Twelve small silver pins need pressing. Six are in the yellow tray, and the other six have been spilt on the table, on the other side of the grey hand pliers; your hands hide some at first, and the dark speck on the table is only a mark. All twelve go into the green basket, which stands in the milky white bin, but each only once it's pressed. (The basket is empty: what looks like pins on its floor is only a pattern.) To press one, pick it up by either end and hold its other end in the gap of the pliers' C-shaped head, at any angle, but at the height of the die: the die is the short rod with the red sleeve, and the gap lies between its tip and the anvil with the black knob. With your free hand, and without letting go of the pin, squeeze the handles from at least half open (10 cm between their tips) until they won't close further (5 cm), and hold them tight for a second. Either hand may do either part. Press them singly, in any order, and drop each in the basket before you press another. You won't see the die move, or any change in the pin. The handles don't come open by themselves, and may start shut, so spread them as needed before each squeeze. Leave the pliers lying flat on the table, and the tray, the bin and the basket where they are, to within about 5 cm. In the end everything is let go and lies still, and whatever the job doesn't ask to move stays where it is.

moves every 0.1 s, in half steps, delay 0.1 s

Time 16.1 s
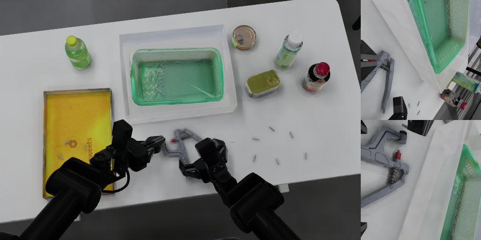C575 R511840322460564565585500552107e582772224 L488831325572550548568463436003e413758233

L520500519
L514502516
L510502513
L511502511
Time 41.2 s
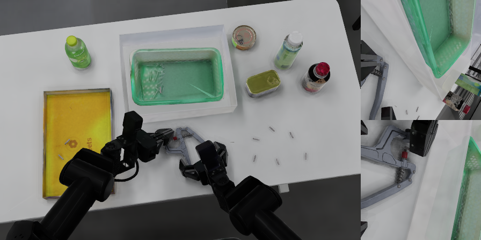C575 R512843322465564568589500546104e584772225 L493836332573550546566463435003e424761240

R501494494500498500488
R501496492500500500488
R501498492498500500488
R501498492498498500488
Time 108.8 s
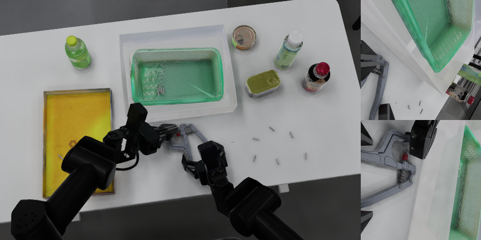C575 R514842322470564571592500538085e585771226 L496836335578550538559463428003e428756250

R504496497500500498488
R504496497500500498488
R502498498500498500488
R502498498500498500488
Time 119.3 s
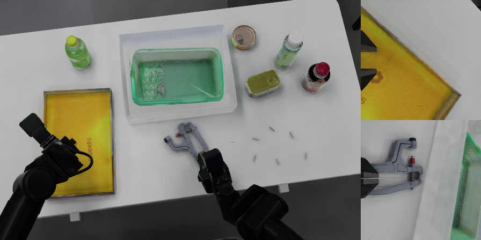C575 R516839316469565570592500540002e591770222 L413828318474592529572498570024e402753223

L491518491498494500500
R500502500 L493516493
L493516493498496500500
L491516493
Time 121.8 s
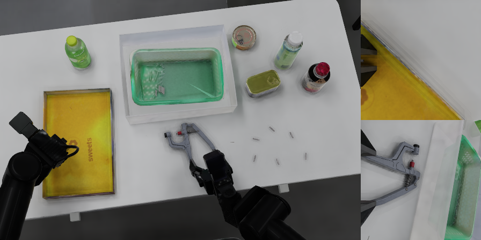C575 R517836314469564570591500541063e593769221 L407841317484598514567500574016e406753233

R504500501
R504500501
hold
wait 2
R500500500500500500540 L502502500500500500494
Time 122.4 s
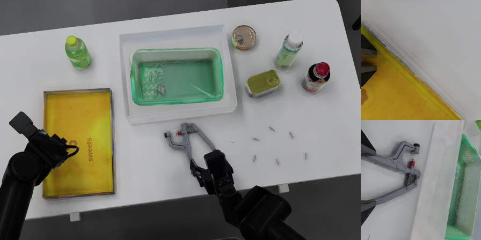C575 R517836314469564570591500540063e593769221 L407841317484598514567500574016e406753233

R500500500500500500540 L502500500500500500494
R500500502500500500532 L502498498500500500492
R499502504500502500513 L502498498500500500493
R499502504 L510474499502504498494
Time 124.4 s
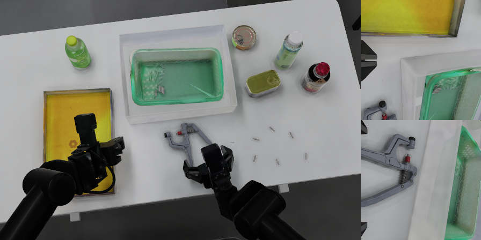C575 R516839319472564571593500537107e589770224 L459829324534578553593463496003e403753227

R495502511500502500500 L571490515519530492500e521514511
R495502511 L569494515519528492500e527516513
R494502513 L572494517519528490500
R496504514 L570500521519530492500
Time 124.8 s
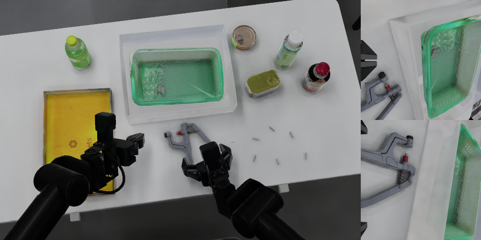C575 R515839321472565571593500536107e587771225 L474828327550568553586459470003e408755230

R496502514500502500500 L567500525519530492500
R496502512 L561502528519526492500
R495502511 L551504529517520494500
R497502510502502500500 L541506523513518496500
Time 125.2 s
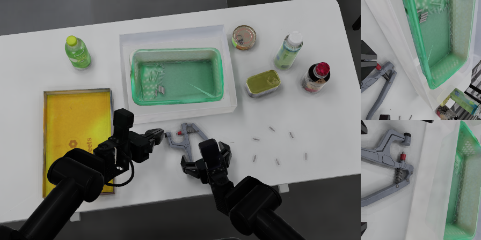C575 R515840323473565571594500535107e585771226 L487829330565558550575460448003e414757236

R497500508 L531504522508514497500
R498502504 L524502521506508497500
R498500504 L520500519506506497500
R495498505 L514500514506506499500
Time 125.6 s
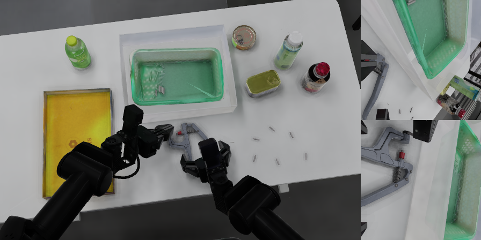C575 R515841324474564572594500535107e584771227 L494830334571553546569461439003e420758241

R495500505 L512500514504504499500
R498500504 L510500513504504499500
R498500504 L511500511504504499500
R498500504 L511500511504504499500
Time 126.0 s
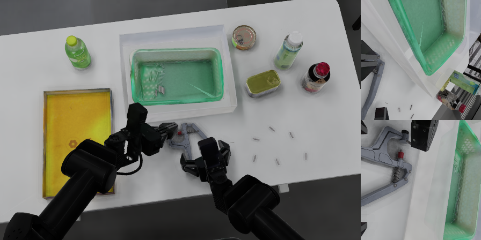C575 R515841324474564572594500534107e584771227 L497831335574551545566462435003e424759243

R498500504 L509498511
L503496508
L499496506
L498496504
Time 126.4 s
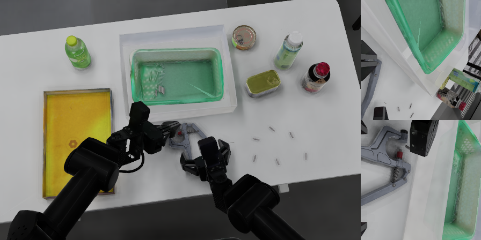C575 R514841325474564572594500535107e584771227 L498832336575550544564463433003e426759245

L498496504
L498496504
L498498504
L498498504
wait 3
R500504498 L498508500
R500506498 L496516499
R501508496 L500518498
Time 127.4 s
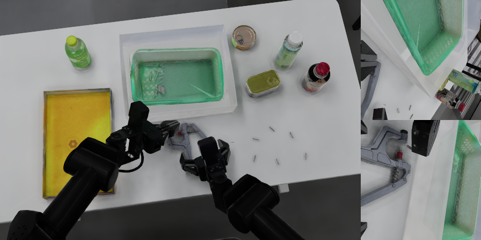C575 R514841325474564572594500535107e584771227 L497832337574550545565463433003e426759245

R501510496 L504516497
R501510496 L504516497
R501510496 L502516496
R501508496 L502514496
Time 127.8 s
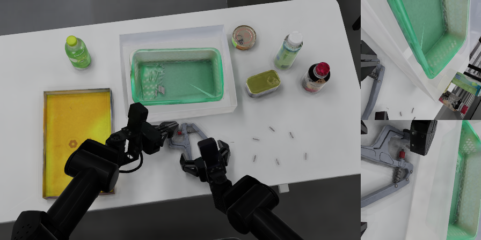C575 R514842324474564572594500535107e583771227 L497835337574550545565463434003e428760245

R501504496 L504506497
L506502497
L504500499
L504500499
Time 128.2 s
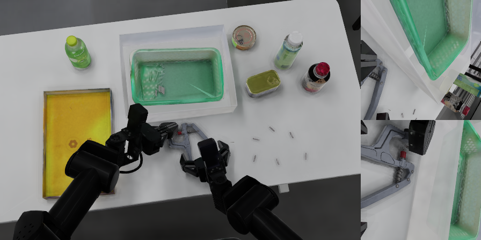C575 R514843324474564572594500535107e583772227 L497837337574550545565463434003e429760245

L504500497
L506500497
L504500497
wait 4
R502498498500500500494
R502496496500500500494
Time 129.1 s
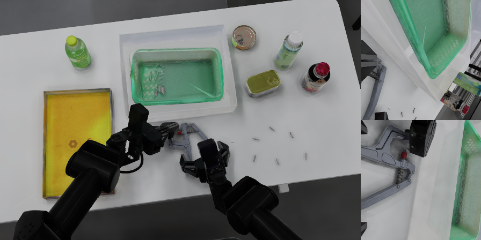C575 R514843324473564572594500535106e583772227 L497836337574550545565463433003e429760245

R502496496498500500488
R502496496498498500488
R502494498500498500488
R502496498502500500488
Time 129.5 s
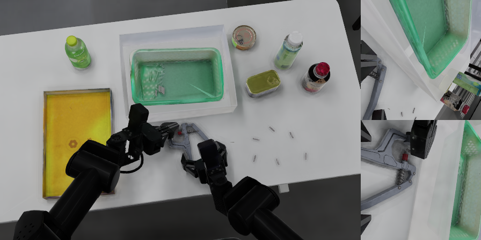C575 R514842323473565571593500536092e584771227 L497836337574550545565463433003e429760245

R502496498500500500488
R502496496500498500488
R502496498500498500488
R504496499500500500488
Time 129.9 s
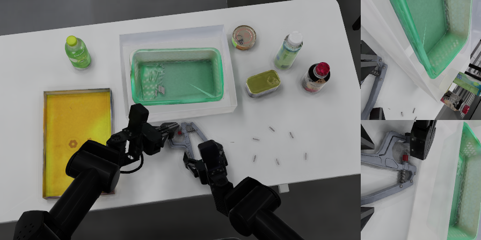C575 R514841322472564571593500536077e585771226 L497836336574550545565463433003e429760245

R502496498500500500488
R502498498500498500488
R502498498500498500488
R502498498500500500488
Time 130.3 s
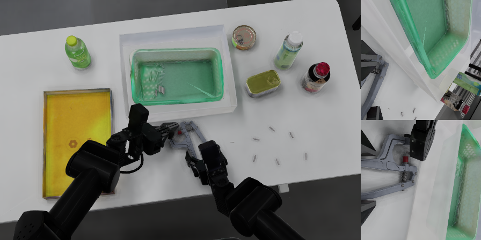C575 R515841322471564571593500537061e586771226 L497836336574550545565463433003e429760245

R502498498500500500488
R502500500500500500488
R502500500500500500488
R502500500500500500494
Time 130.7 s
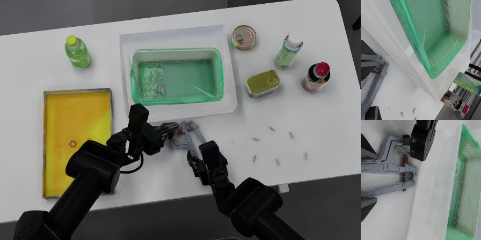C575 R515840321471564571593500537055e586771226 L497836336574550545565463433003e429760245

R502500500500500500494
R500500500500500500494
R500500500500500500460
hold
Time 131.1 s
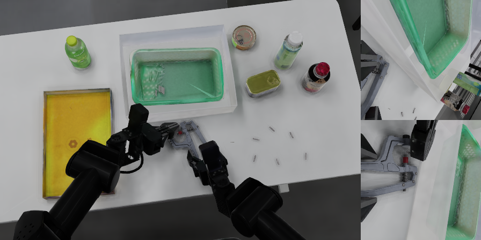C575 R515840321471564571593500537055e586771226 L497836336574550545565463433003e429760245

hold
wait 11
L496472499500498502500
L492442497499496504500
L492444501
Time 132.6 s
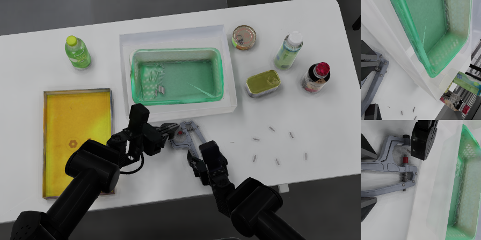C575 R515840321471564571593500537054e586771226 L497833336573551545566463434003e426759244

L487444504501488506500
L485438506498478512500
L489426509501480510500
R495500491500508500490 L482440528499480510500
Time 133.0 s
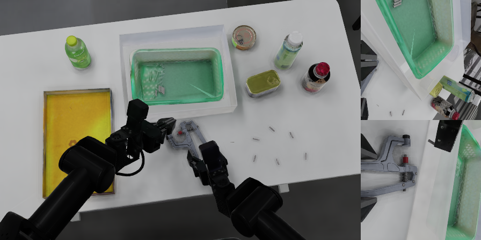C575 R515840321471564571593500537054e586771225 L495821337565556552575467442003e418757241

R490500483500514500490 L474454549498476512500
R483500478500514502490 L475458557500478512500
R483500478500516502490 L484472564501480510500
R483500478500518502490 L483492572499478510500
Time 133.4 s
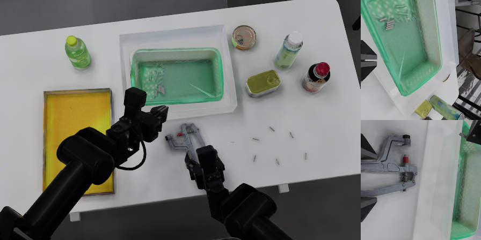C575 R514840319478564574596499529054e583772222 L489814345550562560586474456003e417755244

R483500478500516502490 L481500572499478510500
R484500480500516500490e479504491 L487512567499478510500
R486500480500518500490e480504495 L492526563498476512500e566504537
R482500482500514502490 L497530556499480510500
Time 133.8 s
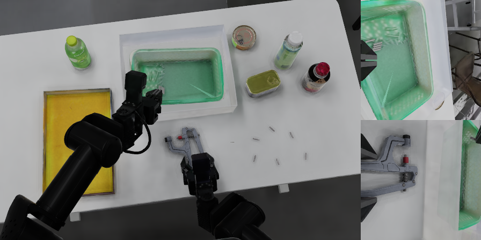C575 R512840314488564576599499516054e578773219 L484818358534567566594481471003e426755251

R485500488500508502490 L503514537499488504500
R489498489500506500490 L503514527501490504500
R491498491500508500490 L503520525501488504500
R489500491500508502490e497500510 L508524519499490504500
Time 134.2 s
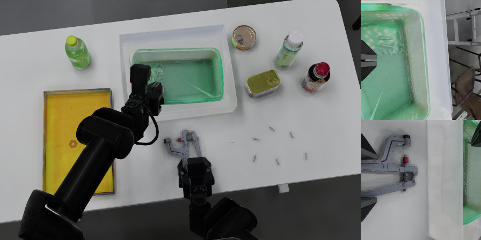C575 R510840312494564576600500509054e575774218 L483823364524569568597486481003e435755255

R491500493e502500514 L508518517499494504500
R492498497500502498490 L506512517499494504500
R495498495 L504508515500494502500
R493498495500504500490 L504506513
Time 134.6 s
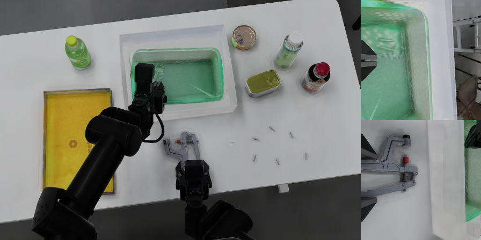C575 R509840310497565576600500505054e574774219 L484828367518571568598488486003e441754258

R495500495e502500514 L502508512502496502500e512488516
R493500495502504500490e504498517 L505508511502496502500
R496498499 L502504512501496504500
R496498501 L503498508
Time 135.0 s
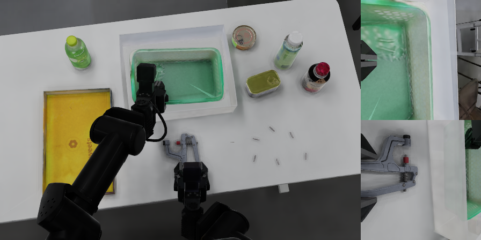C575 R508840309499564577600500502054e574774220 L484830368515571569599489489003e444753260

L505496507
L503494506
L503494504
L503494504
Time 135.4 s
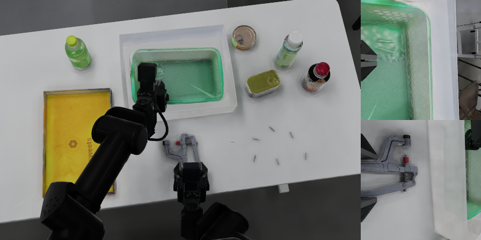C575 R508840309499564577600500502054e574774220 L484831369514571569599490490003e445752260

L503494504
L501496504
hold
hold
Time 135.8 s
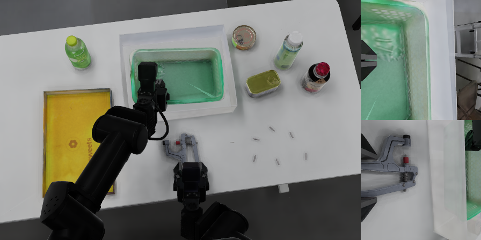C575 R508840309499564577600500502054e574774220 L484830369514571569599490490003e445752261

hold
hold
R500500500500500502514 L500500500500500500517
R500500500500500502510 L500500500500500500517
R505480489496502501508 L498470484500500500513
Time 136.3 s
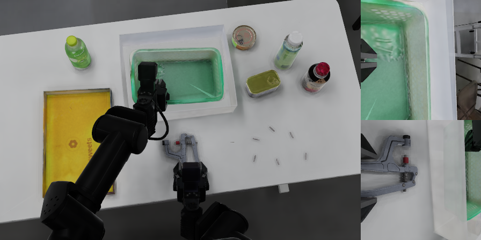C575 R507840309499564577600500502059e575774220 L484830369514571569599490490010e444753260

R513460477492504501500 L496442469
R526464485486506502500e540494503 L497440457502498502500
R539480493481508504500e539492511 L499456445
R546480504484506502500 L508462440502498500500
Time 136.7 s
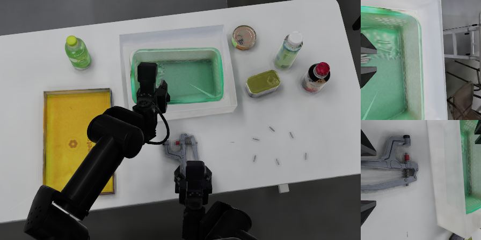C575 R510835306500571571600502498063e579773220 L485819364513570570599491491018e436755255

R545486508484506502500 L512474437504498502500
R547494512482508502500 L519488430502498502500e471518460
R549498514482508502500 L526494425500498502500e477516461
R548496516484508502500 L524498426
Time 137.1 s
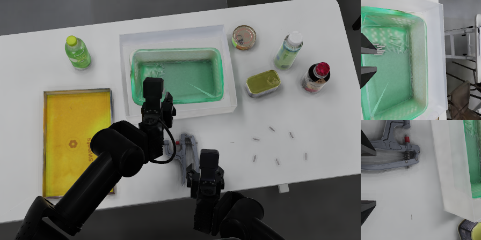C575 R519833306502580560600503493063e584772222 L488812352510568572599493493018e430759247

R550498517484510502500 L530502425500498502500
R550500517484510502500 L530506425500496502500
R550500517482508502500 L532508425500498502500
R550502517482508502500 L530510425502498502500
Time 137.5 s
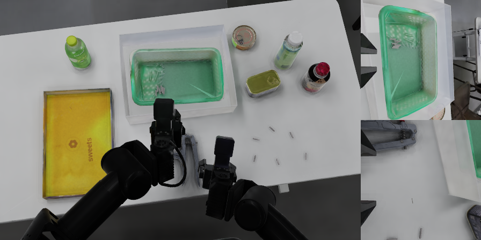C575 R527833308503587548599503487063e587771225 L494811338507567573600495495018e429763240

R552502519484508502500 L529512427
R553502515482508502500 L530524425500498502500
R553502515482510502500 L525532429
R550502519482510502500 L529538427500498502500
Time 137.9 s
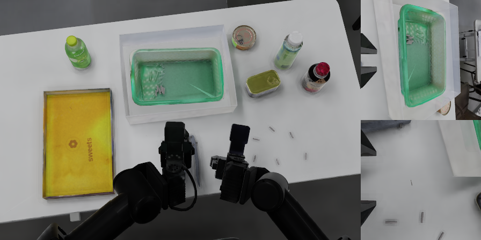C575 R537834310503593535598503482063e590769229 L500813326504566575600497497018e430767232

R550504517482508502500 L526544435
R552502517482508502500 L526554439498498502500
R549502514484508500500 L517556446500498502500
R533500512490506501500 L513538461
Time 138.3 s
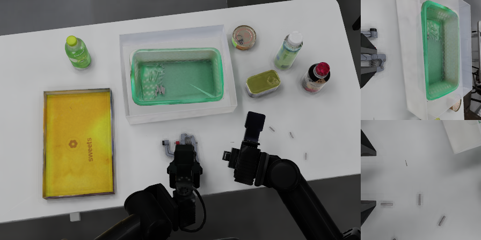C575 R545834313503598522597502476063e591768234 L504821315502564577600498499018e433770225

R525500509492504501500 L510534467498500502500
R528502506492504501500 L509530475
R529502508494504499500 L510534471
R524502505494504499500 L507528477498498500500
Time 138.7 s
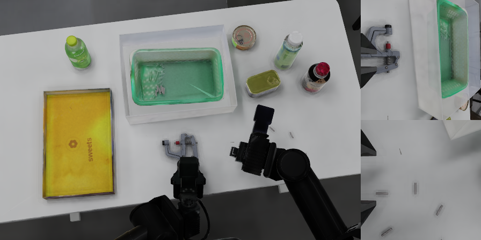C575 R550834314503599516596501473063e592766238 L506827309501564577600499499018e435771221

R518502504494504501500 L507522481
R516502504 L506518483
R516500504496502499500 L504516484
R514500502e519488512 L504514486500500502500
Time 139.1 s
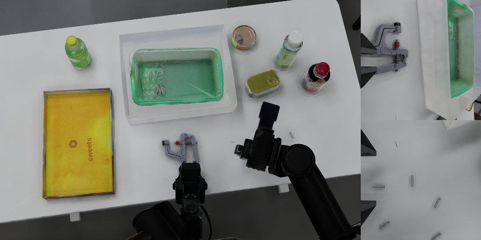C575 R553834315503599512596501472063e593765240 L507831307500564577600499500018e437772219

R514500504498502500500e520486515 L504516486
R514502502496502499500 L504516486
R508502501 L502510488e499498504
R506502501 L503504492e497498508
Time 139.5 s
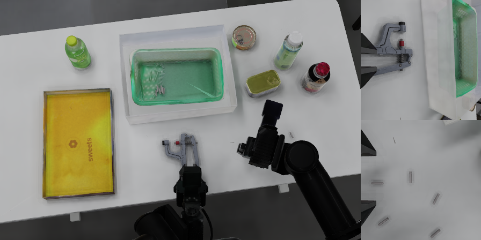C575 R555834315503599510596500470063e595764242 L508833305500564577600500500018e437772219

R504502499
R504502499 L494502501
L494504499
L494504499
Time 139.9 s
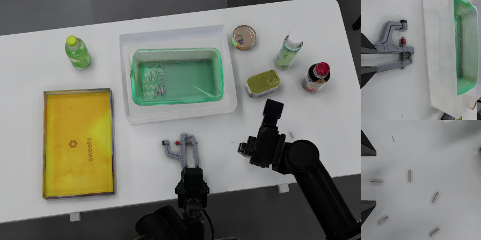C575 R555834315503599510595500470063e595763242 L508833304500564577600500500018e437772219

hold
hold
hold
hold
R503512504500500500460 L500510500500498500494
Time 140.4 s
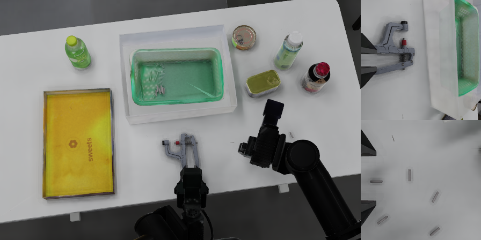C575 R555834315503599510595500470063e595763242 L508833304500564577600500500018e437772219

R505522509500500500460 L500518498500498500494
R507522509500500498465 L504518497500500500490
R503516508500500500484 L505516495500500500492
R501514506500500500494 L505514495500500498494
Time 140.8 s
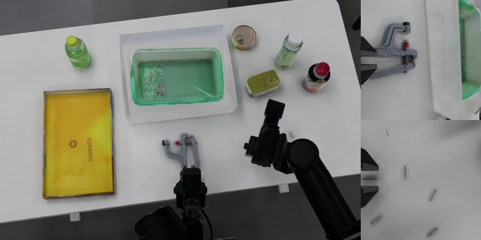C575 R557838317503599510595500470021e595763243 L507836305498564577600501502009e438772219

R501512506 L507512495
R499512506 L505512495
R501512506 L504512497e501498508
R501510506 L504510497e501498510
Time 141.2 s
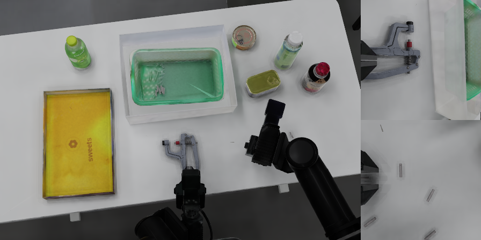C575 R558841318503599510595500470017e594763244 L507839304499564577600500502002e439772219

R498506504
R496500501
R496498501e508496503
Re508494503
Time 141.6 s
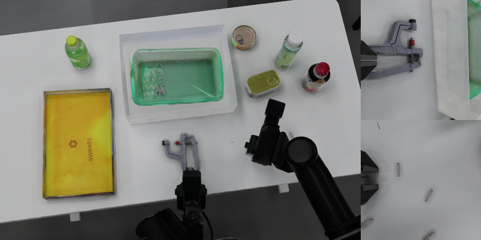C575 R558842318503600509595500470017e594763245 L508840304499564577600500501002e439772220

hold
hold
hold
hold
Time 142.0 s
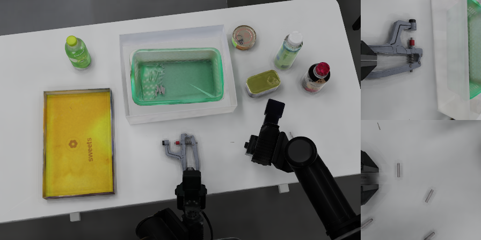C575 R558842318503600509595500470017e595762245 L508840304499564577600500501002e439772220

hold
hold
R500502500 L502502498500500500540
L504504499500500500540
L506502499500500500540
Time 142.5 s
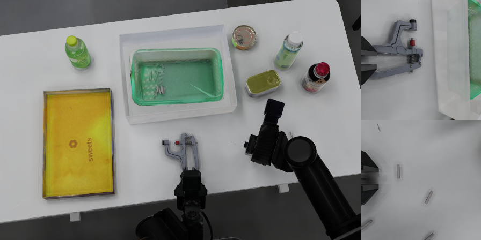C575 R557842318503599510595500470017e595762246 L507840304499564577600500502021e439772220

R502502498 L508500499500500500533
L506500501500500500522
R500504498 L504500501500500500511
L504492501
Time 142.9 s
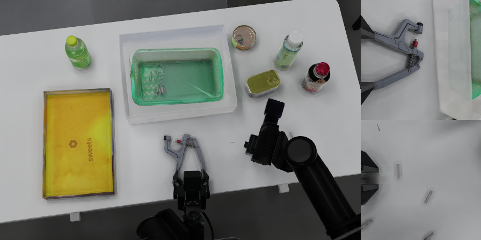C575 R558842318503599510595500470017e595762246 L508841304499564577600500502062e439772220

L504484501e490496513
L504482501e488496513
L499482504
L500484502
